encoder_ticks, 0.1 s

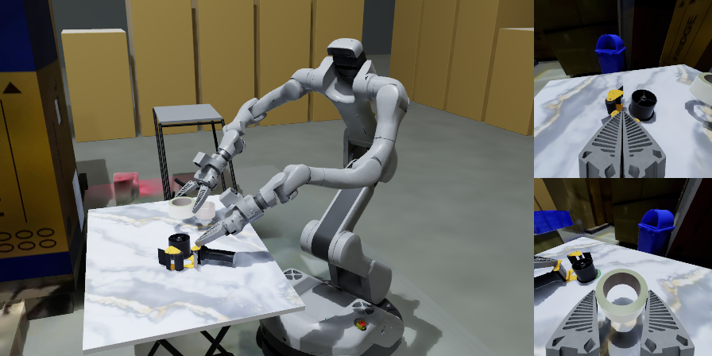R joints -63 -64 -6 -125 80 -29 -39, 578 -312 98, 80 0 -60, 0 -100 0, 111. L joints 23 6 24 -82 0 46 -27, 712 -62 81, 61 -56 -57, -68 -73 -1, 0. Base. Camera 1610 1086 835, -69 -64 -34, -68 73 0
1327,1321,1979,624,2961,1717,1600,111,2310,2119,2326,1115,2044,2571,1736,0,0,0,2048

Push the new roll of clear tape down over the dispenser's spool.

1341,1327,1974,632,2948,1710,1611,93,2309,2119,2326,1116,2044,2575,1735,0,0,0,2048
